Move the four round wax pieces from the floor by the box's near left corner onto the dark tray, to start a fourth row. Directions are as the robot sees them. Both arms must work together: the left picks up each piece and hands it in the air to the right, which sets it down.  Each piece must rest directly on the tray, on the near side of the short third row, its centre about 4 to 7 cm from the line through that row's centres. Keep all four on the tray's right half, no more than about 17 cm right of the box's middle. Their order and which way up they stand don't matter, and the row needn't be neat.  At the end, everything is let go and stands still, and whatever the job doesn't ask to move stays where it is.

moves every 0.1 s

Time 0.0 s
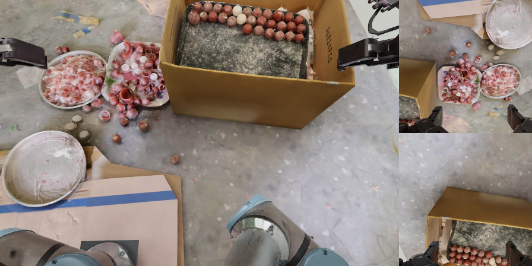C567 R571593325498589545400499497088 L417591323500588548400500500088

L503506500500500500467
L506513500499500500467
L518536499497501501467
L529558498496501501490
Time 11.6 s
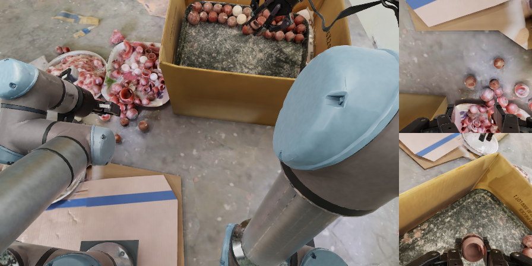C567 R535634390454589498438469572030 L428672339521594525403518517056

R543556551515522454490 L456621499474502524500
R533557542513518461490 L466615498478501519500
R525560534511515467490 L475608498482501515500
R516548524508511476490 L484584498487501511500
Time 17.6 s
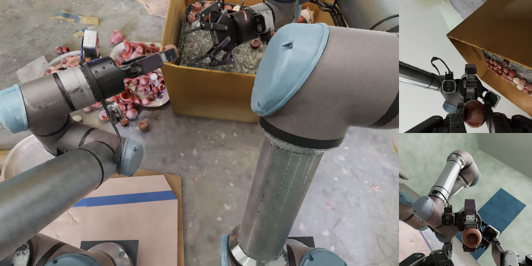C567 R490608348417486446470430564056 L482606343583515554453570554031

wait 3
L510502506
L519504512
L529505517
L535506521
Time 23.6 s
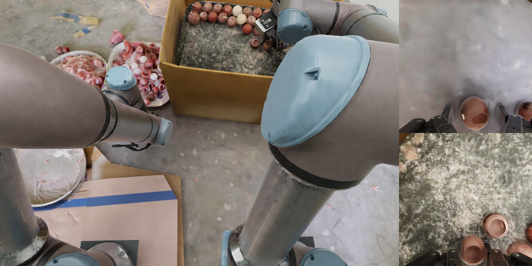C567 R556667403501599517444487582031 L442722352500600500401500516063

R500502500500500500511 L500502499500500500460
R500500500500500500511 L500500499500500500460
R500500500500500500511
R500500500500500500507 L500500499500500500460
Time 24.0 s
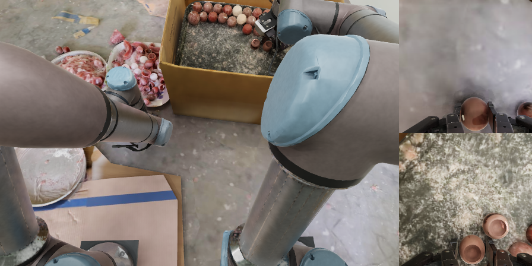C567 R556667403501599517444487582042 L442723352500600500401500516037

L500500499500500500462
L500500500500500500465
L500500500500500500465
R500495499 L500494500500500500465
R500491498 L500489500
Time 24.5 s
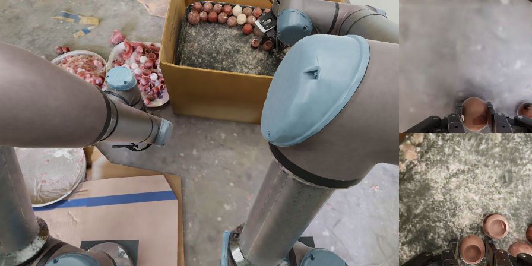C567 R556667403501599516444487582042 L442723352500600499401500516035

R499471495499499503500 L501466500502500499490
R498451491498498505500 L501445500504500498490
R491431485497494514500 L503422498508500494490
R485418478495490522500 L505405497512500491490
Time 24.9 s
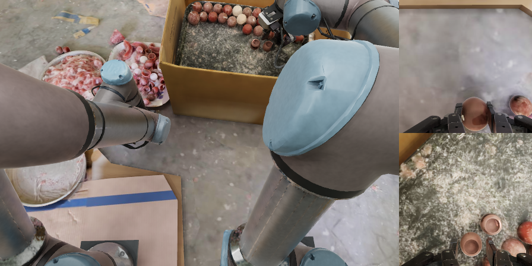C567 R555659401495599514443486581042 L443711352502600503401502516035

R474414469492486532521 L509394494517500486490
R464413462490484539521 L512388492520500483490
R453418455489481545521 L517386489524499478490
R444423451488480550521 L520385487526499475490
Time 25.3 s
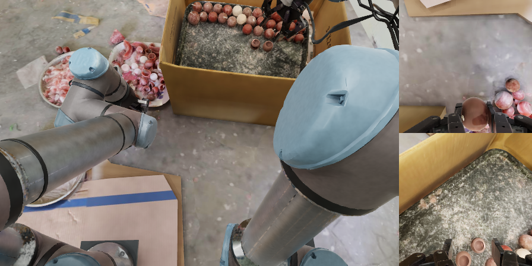C567 R547640392465594503439475575059 L446685351515597518402512517035

R437430447487479554507 L524385485528499470490
R432435445486478556500 L528385484529499466490
R429442444486478558500 L532386482530500461490
R427448443485478558500 L535386481530501458490
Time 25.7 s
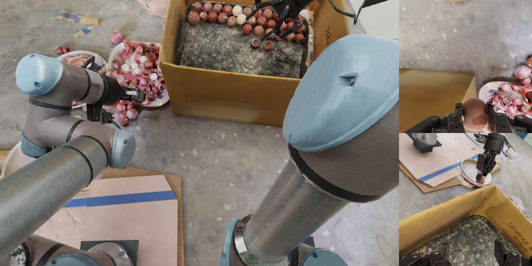C567 R530625378429568482441456567063 L452658348540582540408534521035

R425453443486478557500 L539386480530503455490
R424457443486479556500 L542387479529505454490
R422462443487480553500 L547389479527507456490
R421466444487481550500 L552392479525509458490
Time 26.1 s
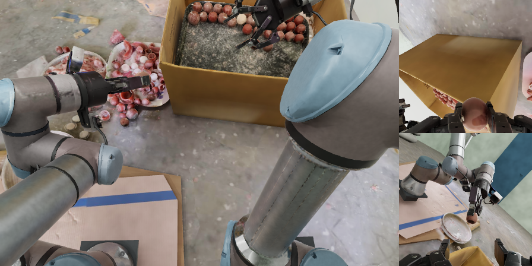C567 R512615363412526460453439563063 L463631344567550555427559535035

R424471447488484543500 L558405485521510464490
R427475450490486537500 L563417491518510469490
R443481461492490527500 L555441498513509478490
R457487471495493519500 L545462503509506484490
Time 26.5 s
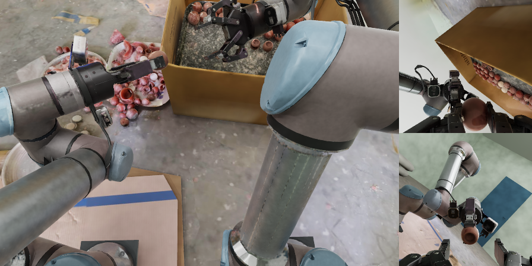C567 R495609351415494448466431564063 L477610342580521556447569550035

R473492482496496512500 L529479503505504491490
R484495490498498507500 L517489503503502495490
R492497495499499503500 L509495502502501497490
R496499498 L504497501
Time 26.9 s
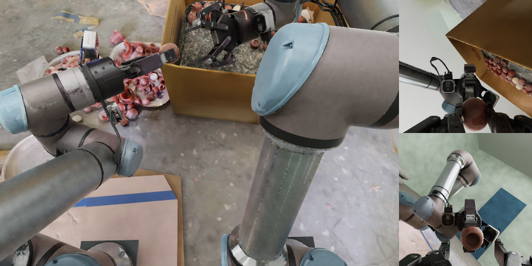C567 R490608348417487446469430564063 L482607343583515554453570554035

R498499499 L502499500
hold
hold
hold
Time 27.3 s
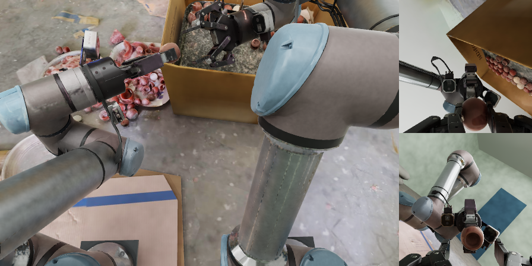C567 R490608348417486446469430564063 L482606343583514554453570554035

hold
L510502505
L520504511
L529505517
L535506520
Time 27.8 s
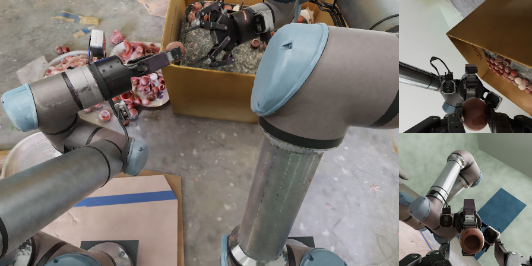C567 R490608348417486446469430565063 L486607345583514554453570554035

L531505518
L524504514
L516503509
L510501506
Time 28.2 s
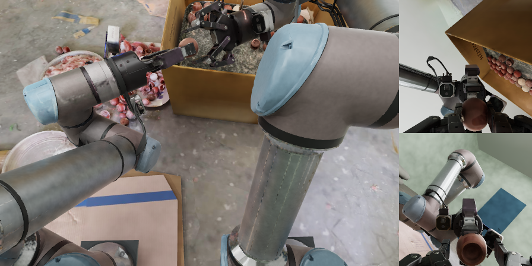C567 R490608348417486446469430565063 L492608349583514554453570554035

R500500500500500500460 L505501503
R500500500500500500460 L502500501
R500500500500500500460
hold
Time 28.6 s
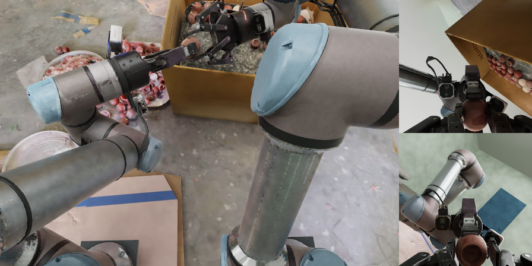C567 R490608348417486446469430565043 L493608349583513554453570554035

R500500500500500500460
R500500500500500500463
R500500500500500500463 L500501499499500501528
R500500500500500500463 L499500499499500501528
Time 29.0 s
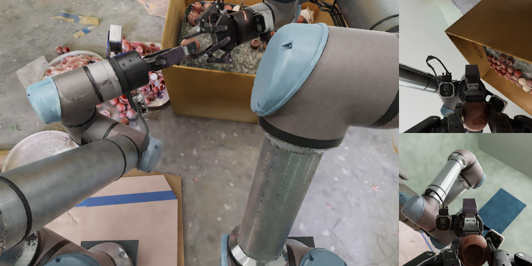C567 R490608348417486446469430565038 L493608349583513554453570554035

L499500499499500501528
L499500499500501500528
R504501503 L493499495500501500521
R509502506 L488498492500500500505
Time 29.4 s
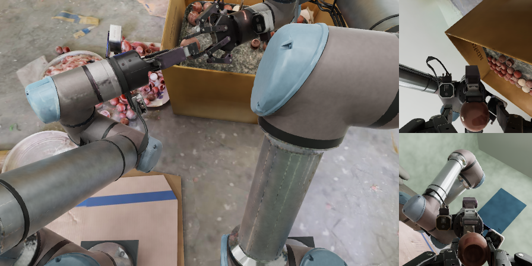C567 R490608348417486446469430564038 L493608349583514554453570554064

R527505517501503495490 L464501483498499503493
R544509528503505489490 L443504474496498506494
R560514538505509480490 L424524478491495513500
R571517545508513472490 L412543485487493520500
